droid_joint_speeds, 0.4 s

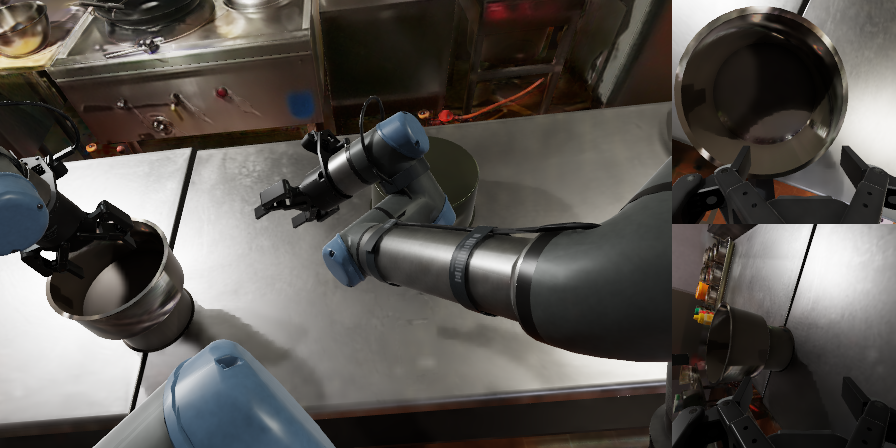R joints -45 -114 -104 -10 126 36, 477 208 215, -4 80 -60, 36 -55 -75, 88. L joints -39 -68 -115 -85 82 17, 348 460 272, 13 -8 -99, 53 -83 14, 88. Camera -18 -7 827, 61 12 -78, 7 -99 -10

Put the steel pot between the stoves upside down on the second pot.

[0.03, -0.03, 0.00, 0.10, -0.01, 0.03, 0.00, 0.11, 0.04, -0.03, 0.00, -0.06, 0.09, 0.00]
